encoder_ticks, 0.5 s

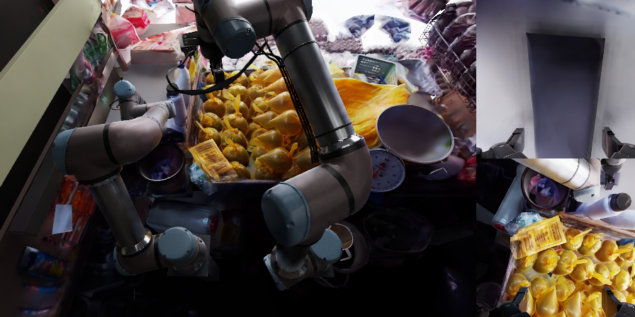R joints 116 -81 52 -73 -92 103, 451 106 667, 19 5 -98, 95 23 20, 82. L joints 102 -61 96 -147 -89 0, 678 534 240, 37 9 -92, -23 97 0, 87. Camera -167 18 1177, 52 3 -85, 1 -100 -3
3366,1127,2644,1217,1006,3218,82,3211,1357,3135,378,1031,2044,87

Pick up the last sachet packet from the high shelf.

3368,1091,2716,1140,1024,3126,88,3211,1350,3135,384,1032,2045,23
